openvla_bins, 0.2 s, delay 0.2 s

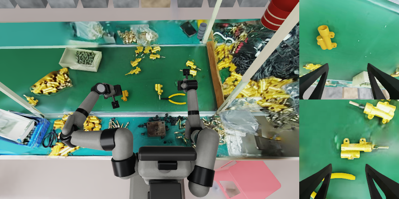R 243 -100 1312, -2 -7 100, 100 -4 1, 62. L -244 -42 1238, -10 11 99, -96 26 -12, 72. Camera 1196, -1 -46 -89

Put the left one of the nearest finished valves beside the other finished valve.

128 128 128 128 128 128 177 125 128 126 128 128 128 207
